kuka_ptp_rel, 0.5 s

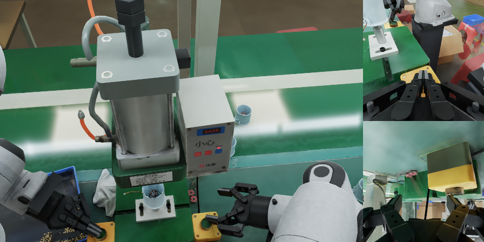R joints 55 -74 -120 -161 143 199 -130, 234 -154 77, 47 75 -47, -84 54 1, 74. L joints -27 7 44 -163 -46 110 128, 199 155 85, -36 -77 -53, -91 42 1, 1. Camera -147 -20 844, 66 -8 -75, -12 -99 0

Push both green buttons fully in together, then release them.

R: PTP_REL {A1 0.35, A2 0.21, A3 -0.45, A4 0.33, A5 1.27, A6 -0.16, A7 -1.55}
R: GRIP(73.7)
L: PTP_REL {A1 -0.08, A2 0.19, A3 0.05, A4 0.07, A5 -0.10, A6 -0.08, A7 0.13}
L: GRIP(0.0)
